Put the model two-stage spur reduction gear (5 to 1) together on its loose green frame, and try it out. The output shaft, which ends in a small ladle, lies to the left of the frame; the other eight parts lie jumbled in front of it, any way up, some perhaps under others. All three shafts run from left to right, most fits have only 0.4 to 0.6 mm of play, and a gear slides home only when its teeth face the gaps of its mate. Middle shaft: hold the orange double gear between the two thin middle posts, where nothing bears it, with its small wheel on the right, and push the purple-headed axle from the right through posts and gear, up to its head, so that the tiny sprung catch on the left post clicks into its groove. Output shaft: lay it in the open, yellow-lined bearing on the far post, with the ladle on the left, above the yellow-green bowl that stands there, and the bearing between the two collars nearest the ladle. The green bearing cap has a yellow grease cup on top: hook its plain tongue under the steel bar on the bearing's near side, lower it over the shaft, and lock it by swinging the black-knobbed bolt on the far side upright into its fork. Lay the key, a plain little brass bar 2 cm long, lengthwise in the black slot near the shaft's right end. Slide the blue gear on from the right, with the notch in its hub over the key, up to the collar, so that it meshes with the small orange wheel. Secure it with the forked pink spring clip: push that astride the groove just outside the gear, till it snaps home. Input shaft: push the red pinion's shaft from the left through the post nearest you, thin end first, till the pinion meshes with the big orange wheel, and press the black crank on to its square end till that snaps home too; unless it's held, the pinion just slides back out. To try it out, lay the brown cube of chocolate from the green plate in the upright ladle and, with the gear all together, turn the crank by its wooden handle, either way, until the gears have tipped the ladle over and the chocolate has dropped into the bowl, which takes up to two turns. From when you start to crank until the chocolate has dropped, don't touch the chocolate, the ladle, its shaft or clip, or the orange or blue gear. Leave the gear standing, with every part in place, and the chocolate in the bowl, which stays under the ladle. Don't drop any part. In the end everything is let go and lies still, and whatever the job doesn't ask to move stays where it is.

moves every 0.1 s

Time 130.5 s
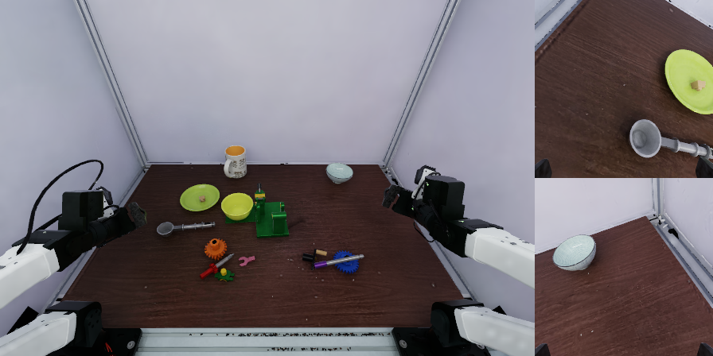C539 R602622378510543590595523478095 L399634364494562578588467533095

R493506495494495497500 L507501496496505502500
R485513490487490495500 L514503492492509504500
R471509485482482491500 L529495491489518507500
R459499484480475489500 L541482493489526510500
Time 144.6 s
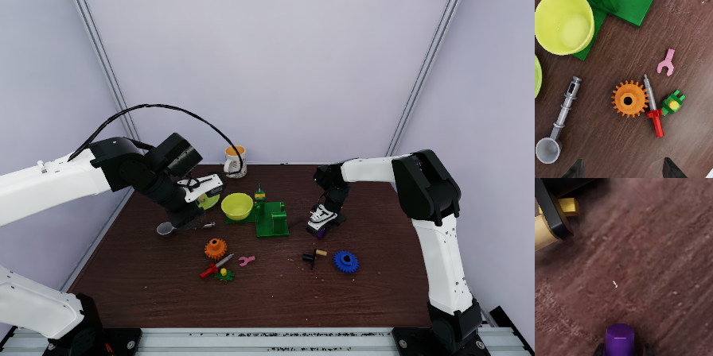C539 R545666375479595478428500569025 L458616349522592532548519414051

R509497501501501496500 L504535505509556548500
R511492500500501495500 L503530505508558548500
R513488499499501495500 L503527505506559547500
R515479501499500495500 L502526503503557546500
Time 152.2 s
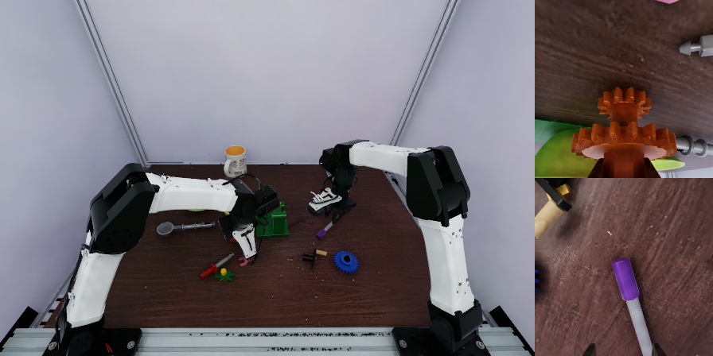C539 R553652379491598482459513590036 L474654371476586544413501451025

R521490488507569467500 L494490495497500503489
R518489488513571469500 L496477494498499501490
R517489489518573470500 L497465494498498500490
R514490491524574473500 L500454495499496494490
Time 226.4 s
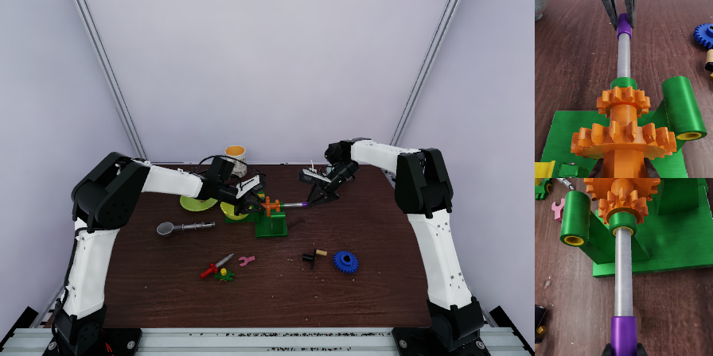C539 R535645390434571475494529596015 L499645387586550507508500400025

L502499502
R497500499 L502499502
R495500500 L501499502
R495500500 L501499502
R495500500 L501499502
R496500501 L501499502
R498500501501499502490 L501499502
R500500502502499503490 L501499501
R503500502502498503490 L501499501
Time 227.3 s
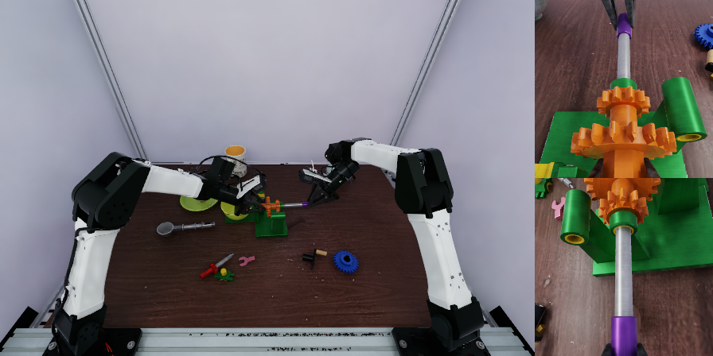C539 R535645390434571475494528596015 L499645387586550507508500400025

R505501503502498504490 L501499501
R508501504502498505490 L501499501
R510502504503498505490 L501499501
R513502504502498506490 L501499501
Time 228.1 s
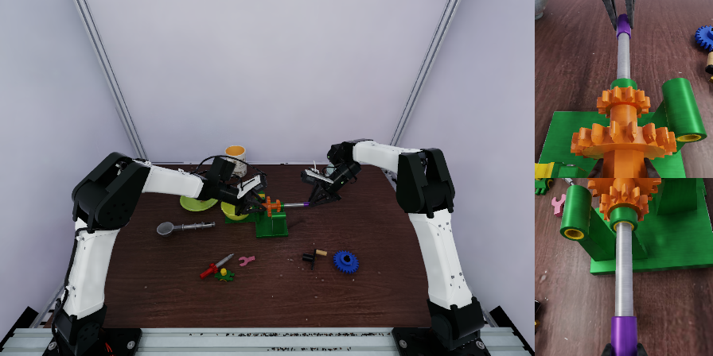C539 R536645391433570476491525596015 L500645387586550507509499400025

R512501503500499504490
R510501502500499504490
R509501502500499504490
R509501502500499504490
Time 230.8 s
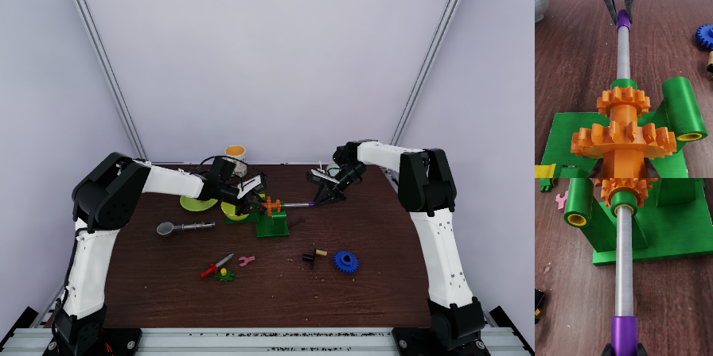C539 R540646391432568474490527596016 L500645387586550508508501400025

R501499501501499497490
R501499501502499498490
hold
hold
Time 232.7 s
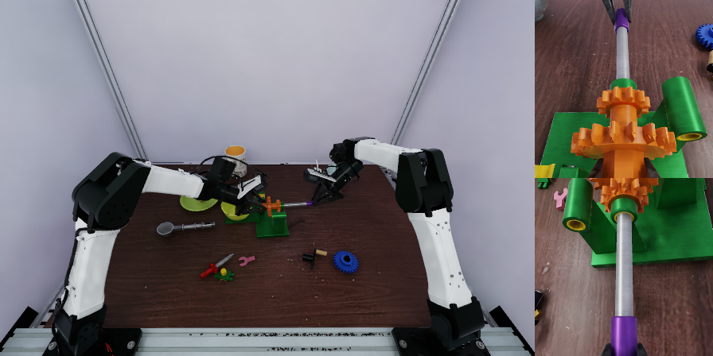C539 R539645391434571474489525596016 L500645387586550508508501400025

R488499502499501503490
R487499502499501504490
R486498502499500504490
R487498501499500504490
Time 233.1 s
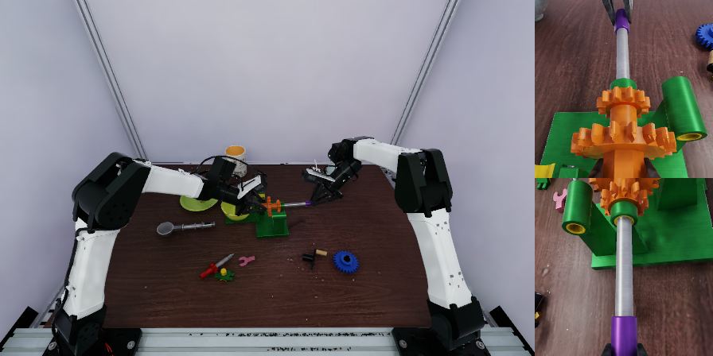C539 R538645391435571474490525596016 L500645387586550508508501400025

R488496501499500504490
R488496500499500505490
R488494499500500505490
R488495497500500505490
R489495496500500505490
R489496495500500505490
R489497493500500505490
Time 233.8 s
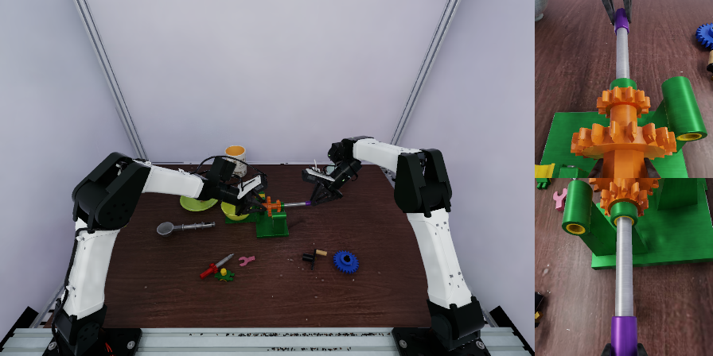C539 R538645391435572474490525596016 L500645387586550508508501400025

R489498492500500505490
R490499491499500505490
R491501491498500504490
R492502492498500504490
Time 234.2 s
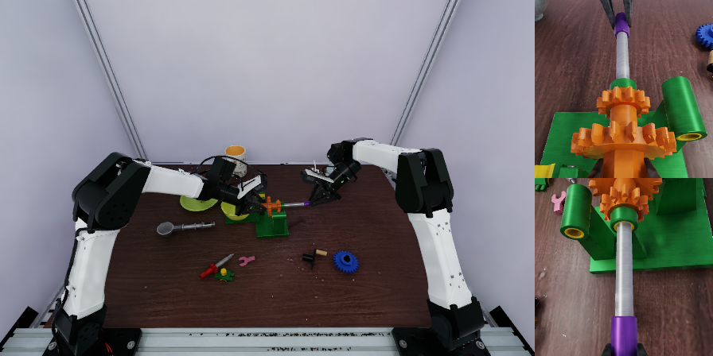C539 R536645391434571476489523597016 L500645387586550508508501400025

R494503493497501503490
R495504494497500502490
R496504496497500502490
R496504497497500502490
R496504499497500502490
R496503501497500502490
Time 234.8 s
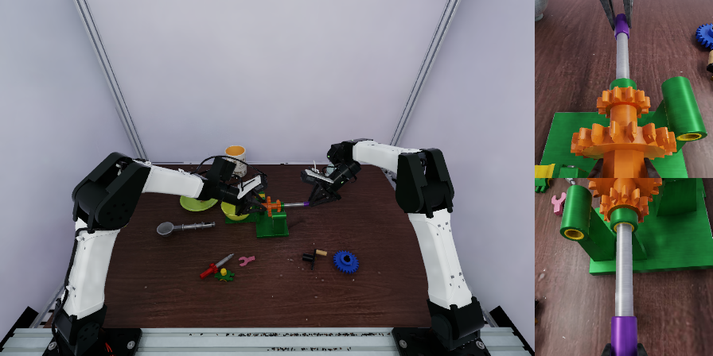C539 R536645391433570476489523597016 L500645387586550508508501400025

R496502502497501502490
R495501503497501502490
R495499503498500502490
R495497504
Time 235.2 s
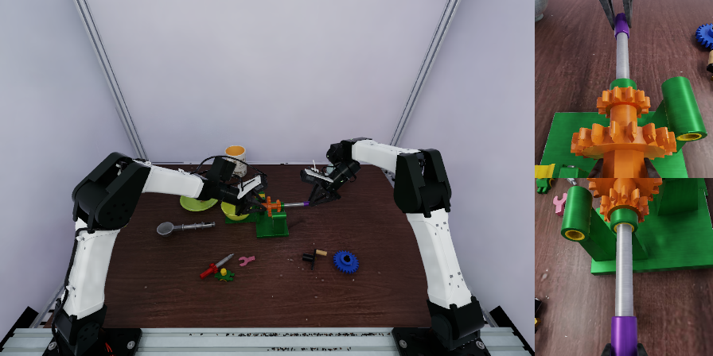C539 R536645391434570474489526596016 L500645387586550508508501400025

R495496503
R495495502500501503490
R495495501500501504490
R495494500501501504490
R495495498501501504490
R495495498501501504490
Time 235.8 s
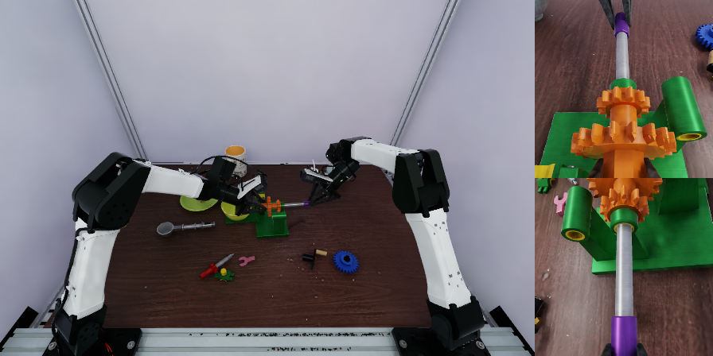C539 R536645391434571474489526596016 L500645387586550508508501400025

R495497497500501504490
R496499497500501503490
R496499497499501503490
R497499497499501503490
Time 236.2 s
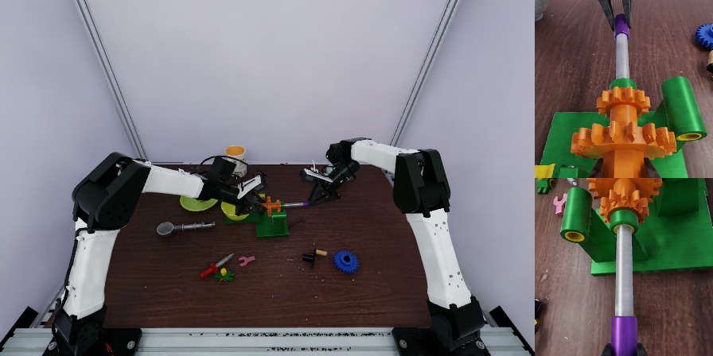C539 R536645391434570474489525596016 L500645387586550508508501400025

R497499497
R497499497
R497499497
R497499497
R497499497
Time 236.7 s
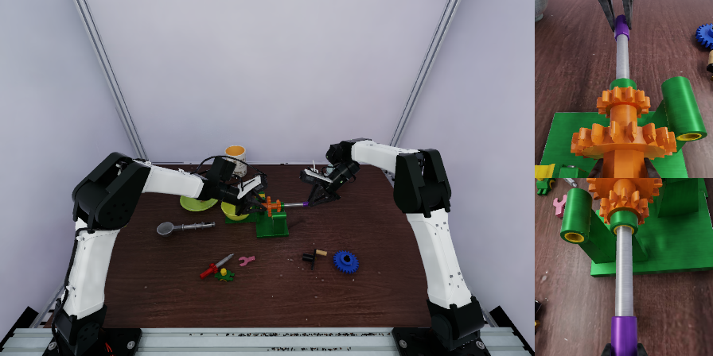C539 R535645391433570474489525596016 L500645387586550508508501400025

R498498497
R498498498
R499498498
R499498499
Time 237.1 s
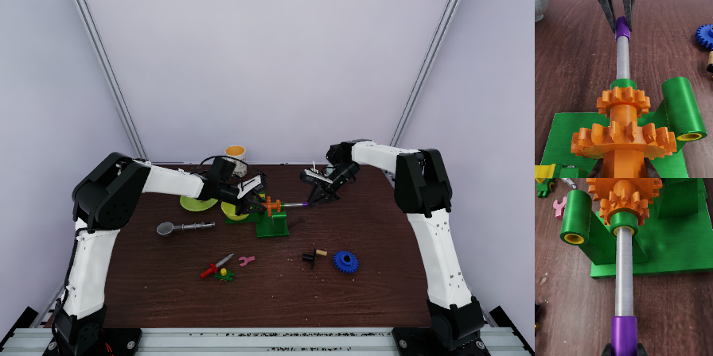C539 R535646391432569475490525596016 L500645387586550508508501400025

R499498499
R499498499
R499497499
R499498499
R499498499
R499498499
R499498499
R499498499
R497499500
R496500501500501500490
R491500501
R486500501500501499490
R482500500
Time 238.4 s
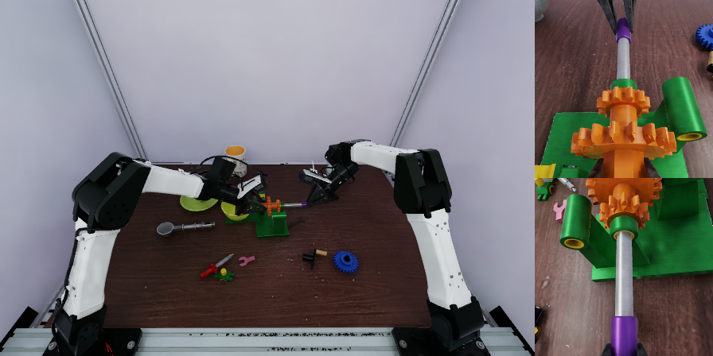C539 R534645390432569474491527596016 L500645388586550508508501400025

R479501499
R476501499
R472501499502499499490
R472501499503498499490
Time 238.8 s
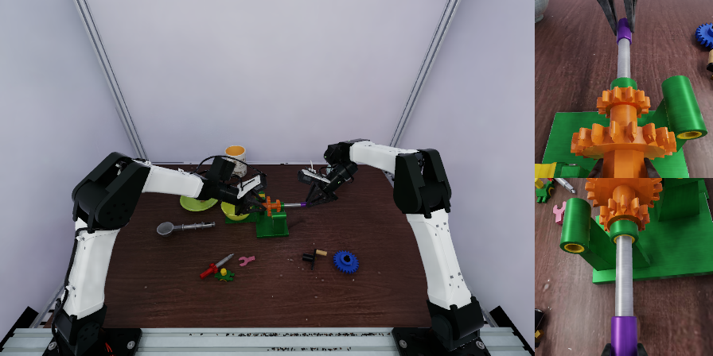C539 R533645390433569474492528596016 L499645388586550507508501400025

R471501499503498500490
R472502499502498500490
R478502499
R489501501
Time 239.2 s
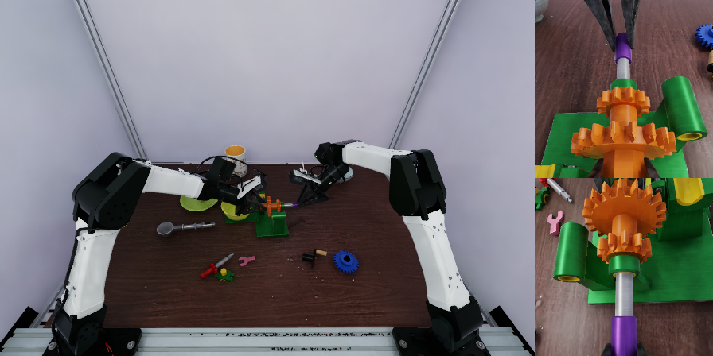C539 R526645390433570476491524597016 L500645388586550508508501400025

R495501501
R493501501499499501490
R490500500
R488500500
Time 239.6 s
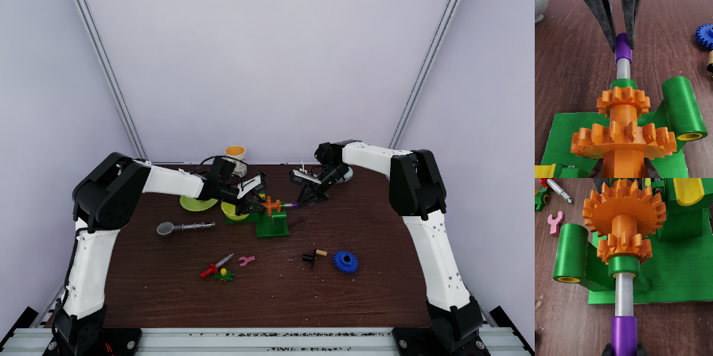C539 R526645390433570476491525597016 L500645388586550508508501400025

R485499500499498502490
R483498500500498503490
R481498499500498503490
R480498499500498504490
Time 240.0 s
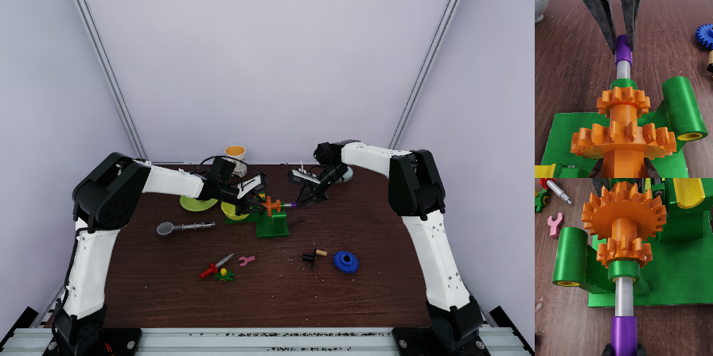C539 R525645390433570476491525596016 L500645388586550508508501400025

R478497498500497504490
R478497497500497504490
R478497497500497504490
R479497497500497504490
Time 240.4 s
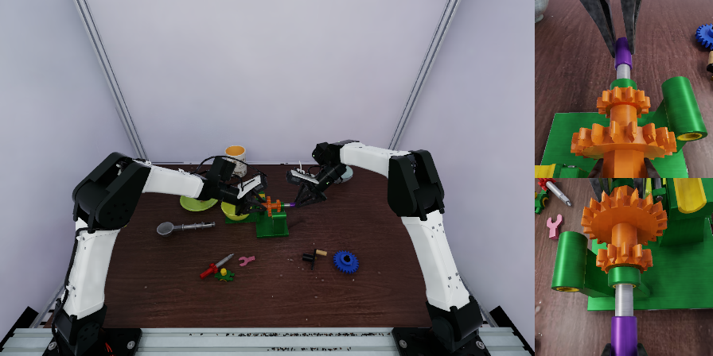C539 R524645390433570476491525597016 L500645388586550507508501400025

R481497498499497504490
R482497497499497504490
R482497497499497504490
R483498497500498504490
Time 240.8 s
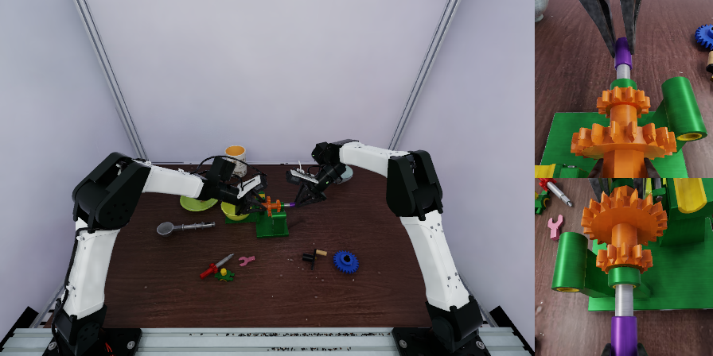C539 R524645390433570475491526596016 L500645387586550507508501400025

R483497497500498504490
R483498497500498504490
R483498497500498504490
R483498497500498504490
R483498497500498504490
R483498497500498504490
R483498497500498504490
R483498497500498504490
R483498497500498504490
R483498497500498504490
R483498497500498504490
R483498497500497504490
R485499498500498504490
R488500498500498503490
R491500499500498503490
R494501500
R496501500500499502490
R499502500
R500502501
R502503501500500501490
R502503501
R503503501
R503503501
R503503501
R503503501
R503503501
R502502501
R502502501
R503502501
R503502501
R502502501
R502501501
R502501500
R502501500
R502502500
R502501500
R502501500
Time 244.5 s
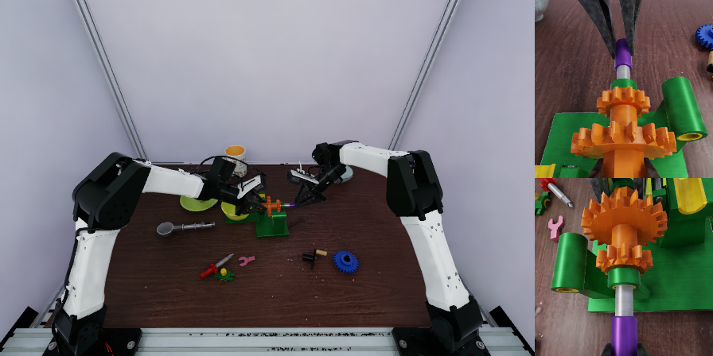C539 R524645390433570475491525596016 L500645388586550508508501400025

R502501500
R502501501
R502501501
R500501501
hold
R498500501
R496500501500499501490
R494499501
R492499501
R490498502
R489498502501499502490
R487497502501499503490
R485497502501498503490
R484496501500498503490
R482496501500498503490
R480495501501498504490
R479495501501498504490
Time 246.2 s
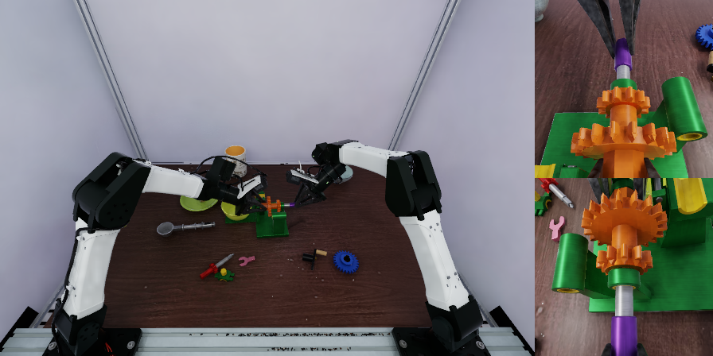C539 R524645390433569474491527596015 L500645388586550508508501400025

R477494501501498505490
R476494501501498505490
R476492500502498505490
R476491500502498505490
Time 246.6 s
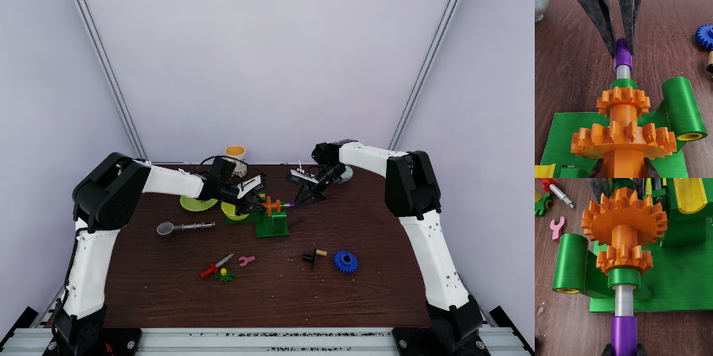C539 R524645390433569474491527596016 L500645388586550508508501400025

R476490499503498505490
R476489498503498505490
R476489497503498505490
R476489495503498505490
R476490494503498506490
R476491492503498505490
R477492491503498505490
R477493490502497505490
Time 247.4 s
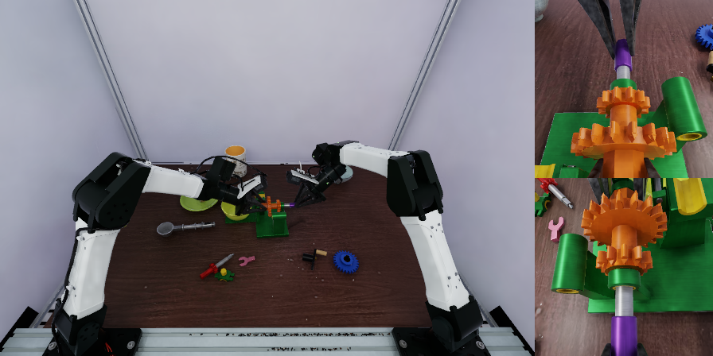C539 R524645390432569475491525596016 L500645387586550507508501400025

R477495490501497504490
R478497490500497504490
R478498491500497504490
R478500492500497504490
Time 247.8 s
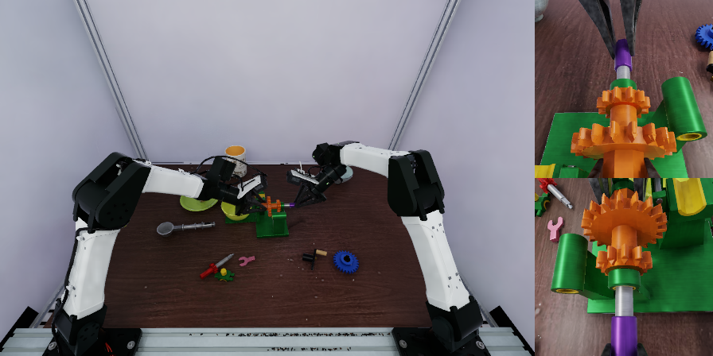C539 R524645390432569476491525596016 L500645387586550507508501400025

R478500494499497503490
R478501495499497503490
R478500497499497503490
R478499498499497503490
R478498499499497503490
R478497500500498503490
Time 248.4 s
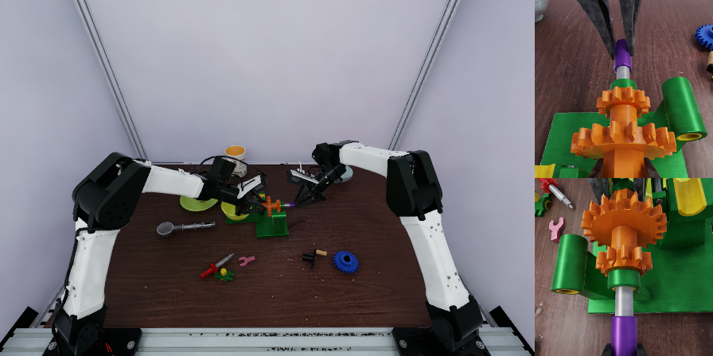C539 R524645390432569475490526596016 L500645387586550507508501400025

R478495501500498504490
R478493501501498504490
R478492501501498504490
R477490500502498504490
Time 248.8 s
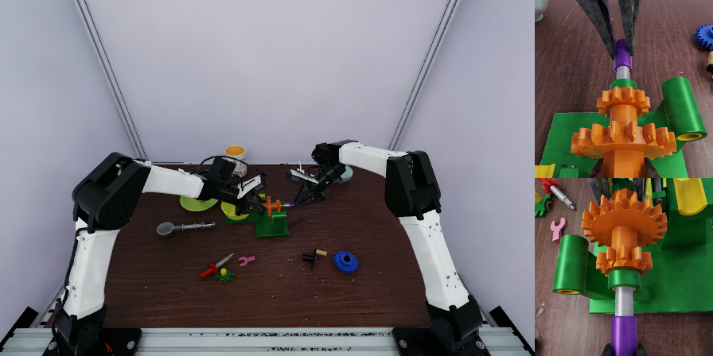C539 R524645390432569474490527596016 L500645387586550507508501400025

R477489499503498504490
R477489498503498505490
R477489497503498505490
R477490496503498505490
R477492496503498504490
R477494496503498504490
R478494495503498504490
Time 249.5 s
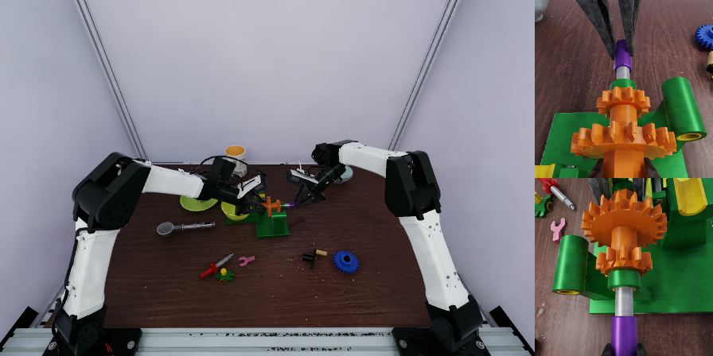C539 R524645390432569474490527596016 L500645387586550507508501400025

R478495495503498504490
R478495495502498504490
R478494495502498504490
R478494495502498504490
R478495495502498504490
R478495495502498504490
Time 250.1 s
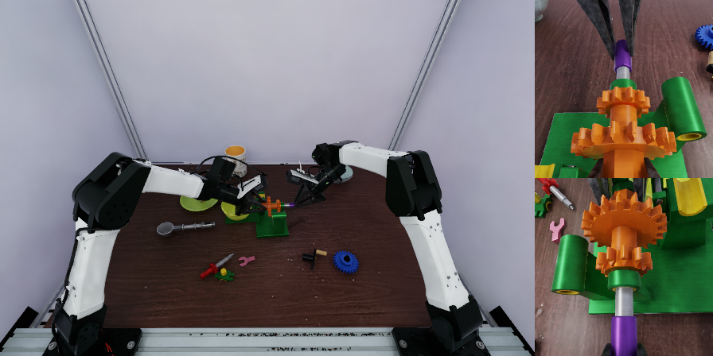C539 R524645390432569474490526596016 L500645387586550507508501400025

R478495495502498504490
R479494496502498503490
R479495496502497503490
R479495496502497503490
R479494496502498503490
R479494496501498503490
R479494496501498503490
R479494496501498503490
R479494496502498503490
R479494496502497503490
R479494496502497503490
R479495496502498503490
R500500500500500500490
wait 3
R500500500
R502501500
R505502501500500499490
R507502501
R509503501
R511504502
R512504502
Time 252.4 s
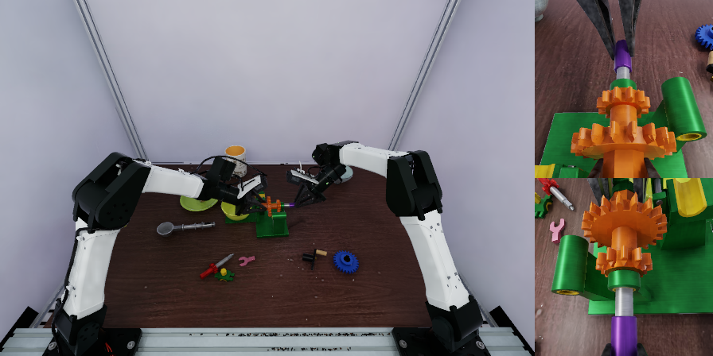C539 R523645390431568474490526596015 L500645387586550507508501400025

R513504502500500498490
R512504502
R512504502
R512504503
R512504503
R510504502
R509504501
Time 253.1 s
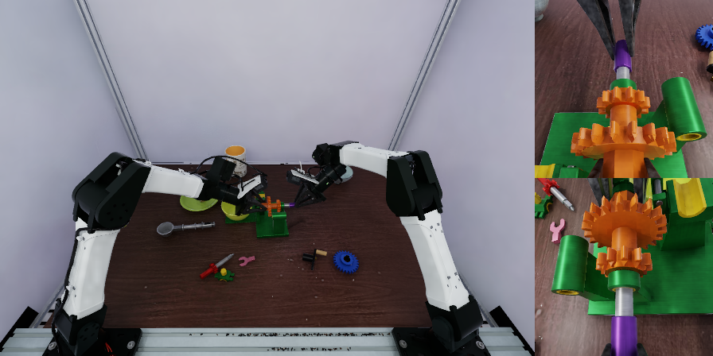C539 R524645390431568475490526596015 L500645387586550508508501400025

R509504501
R508504500
R508504500
R507503499500501497490
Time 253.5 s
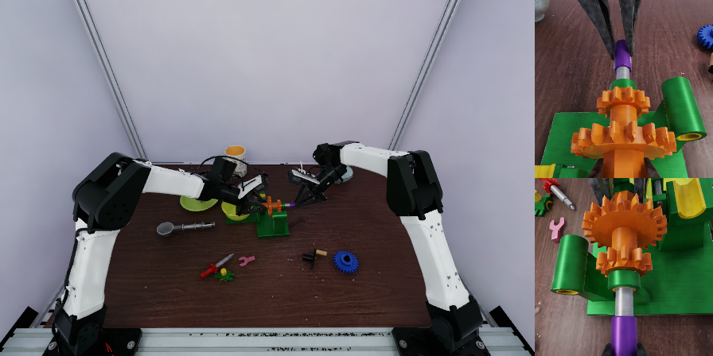C539 R524645390431568475489524596015 L500644388586550508509501400025

R507503499499501497490
R506503499499501497490
R506503499499501496490
R506503499499501496490
R506503499499501496490
R506503499499501496490
R506503499499501496490
R506503499499501496490
R506503499499501496490
R506503499499501496490
R506503499499501496490
R506503499499501496490
R506503499499501496490
R503502498499501497490
R501502498498501497490
R497501497498500498490
R493499496
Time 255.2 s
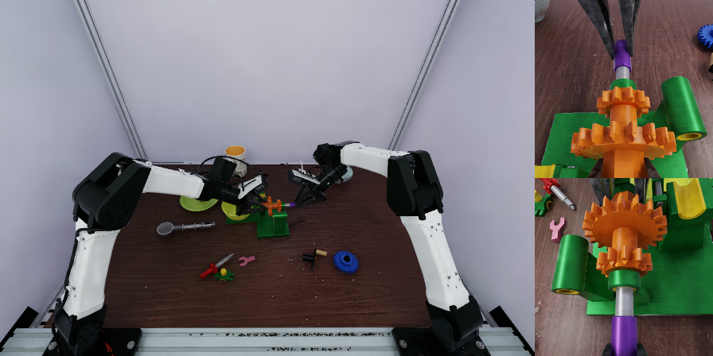C539 R524645390431567475488524596015 L500644388586550509509502400025

R489498495499500499490 L500500498
R486498495499499499490 L500500497
R483497495 L501500497
R481496496499499500490 L502499496499501499490
R478495495 L503498496
R475494495499498501490 L504497495499502498490
R472493495500498502490 L505497495499502498490
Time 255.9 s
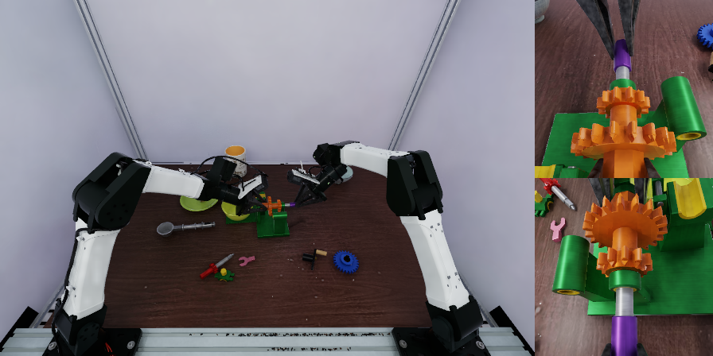C539 R524645390431568474489525596015 L500644388586550508509502400025

R469493494500497502490 L506496494499502498490
R468493494501497503490 L506496494499502498490
R467492494501497503490 L507496494500502497490
R468493494502497503490 L506496494499502498490
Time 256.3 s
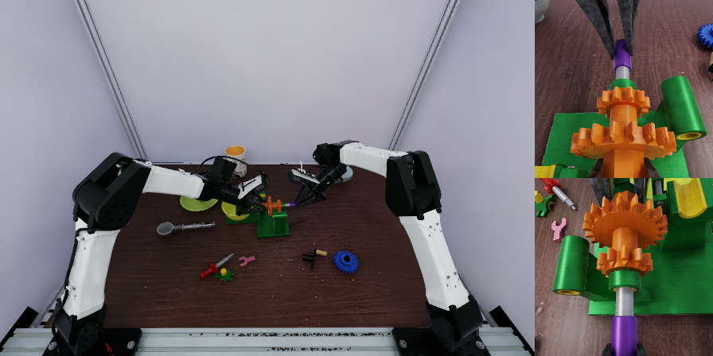C539 R524645390431568474489526596015 L500644388586550508508502400025

R468493494502497502490 L506496495
R472495495502498501490 L504498496
R474497496501499500490 L502499497498501499490
R477498498501499499490 L501500497
R479500498501500497490 L500501498
R480500499 L500501497
R481500499501500497490 L500500497
R481500499501500497490 L500500497
R481500499 L501500497
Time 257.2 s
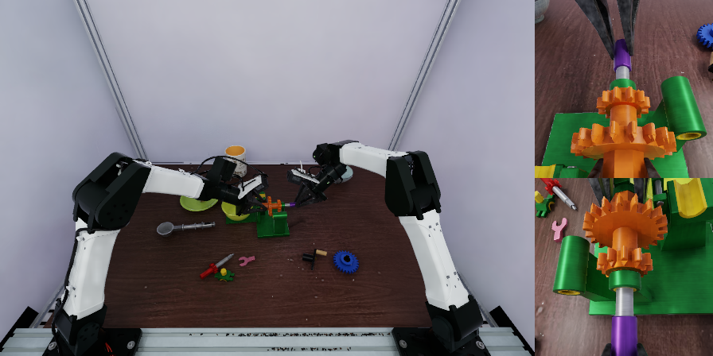C539 R524645390431568473489526596015 L500644388586550508508502400025

R481500499 L500501497
R481500499 L500500498
R482501500 L501501498
R484501500 L502501498
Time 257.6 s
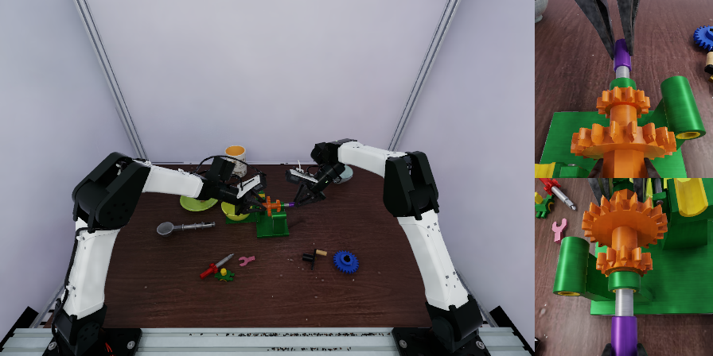C539 R523645390433569473491528595015 L500644387587549507508500400025

R486502500 L503501498
R486502500 L503501498
R486501500 L502501499
R486501500
R486501500
R486502500
R486502500
R486501500
R486502500
R486501500
R489502499 L500500501500498501514
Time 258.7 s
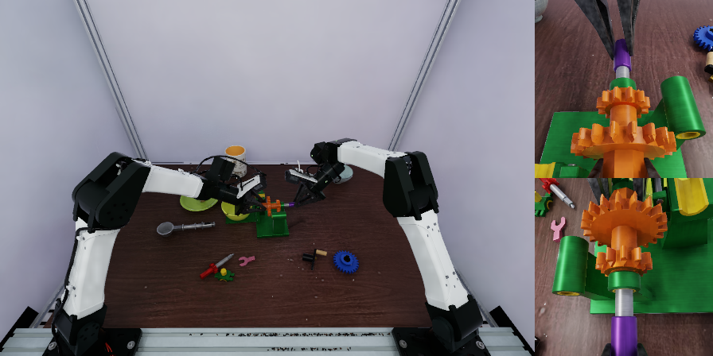C539 R523645390434570473491528596016 L500644387587549507508500400025

R493502499500499501490 L499500501500499501509
R496501499500500501514 L499500501500499501507
R499501500499500501512 L497500506501497501500
R499500501500500501510 L497501506501497501500
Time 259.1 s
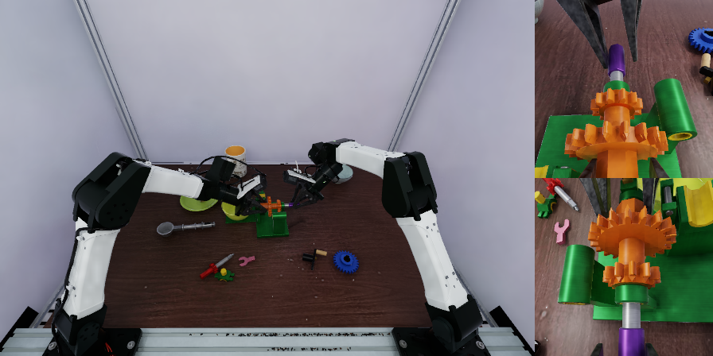C539 R521644389434569472487526596027 L500644386587548505506500400033

R505501505 L497501505500497502500
R511504505497504499500 L497501505500497502500
R513505504496504498500 L497501505500497502500
R517501503495504497500 L497501505500497502500
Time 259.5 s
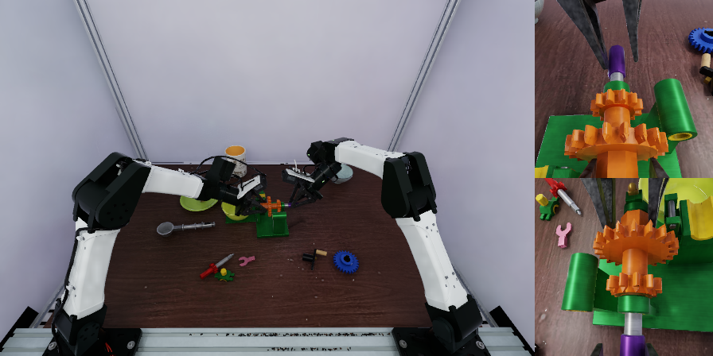C539 R520643389433569472485524596027 L500644386587549505506500400033

R522497503495503497500 L498501504500497502500
R530490506495504497500 L498501503
R535487508495504497500 L499501503
R539486512496505497500 L499501502
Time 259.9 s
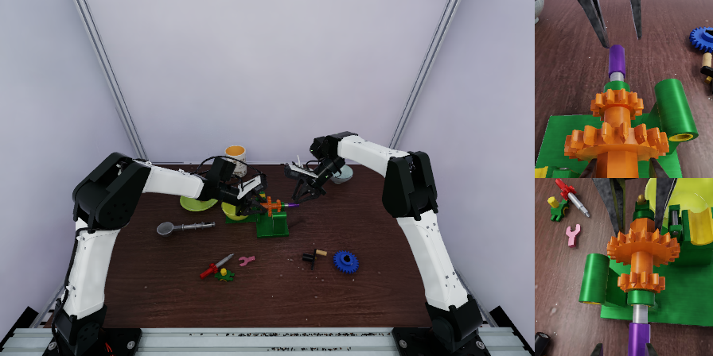C539 R523637389433569471483523596027 L500644386587549505506500400033

R539487515497506498500 L499500502
R535493513497506497500 L499500502
R530498510496505497500
R524502509496505497500
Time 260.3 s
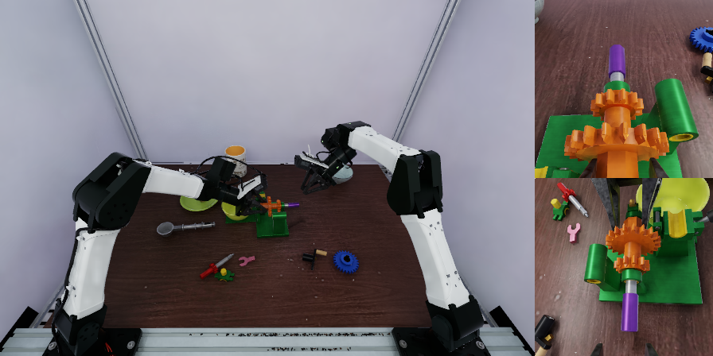C539 R529630392432569475484520597027 L500644386587549506506500400033

R520506509496505497500
R518512508495505497500
R517515507494506496500
R516516507494506496500
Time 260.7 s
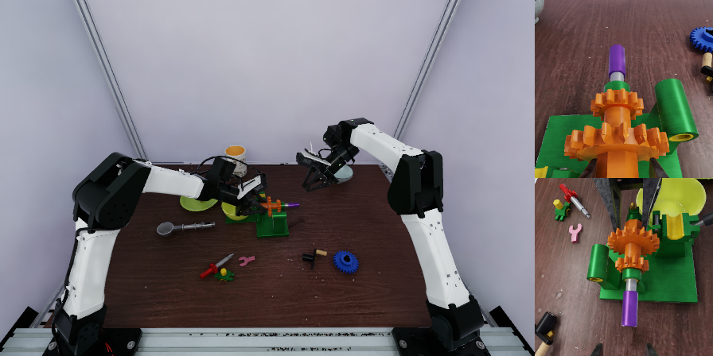C539 R530628392432569475484519597027 L500644386587549506506500400033

R516516508494506496500
R515516508494506496500
R515516508494506496500
R514514507495505497500
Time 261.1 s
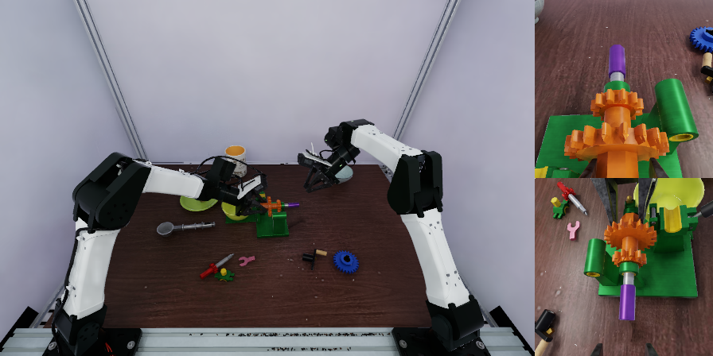C539 R532630394432569475486521597027 L500644386587549506506500400033

R510510504496504497500
R505505501498502498500
R500503498
R500503497
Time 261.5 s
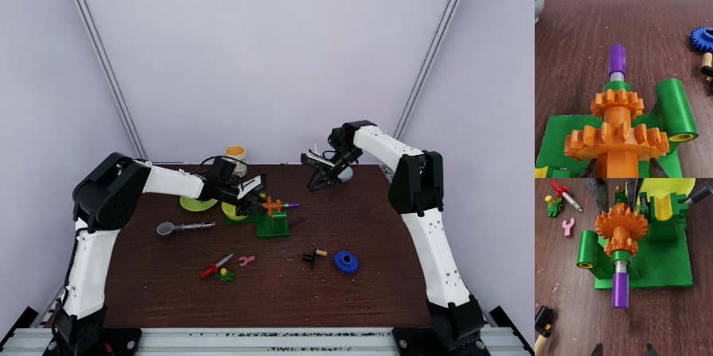C539 R535632395431568476489523597027 L500644386587549506506500400033

R500503498
R501502499
hold
hold
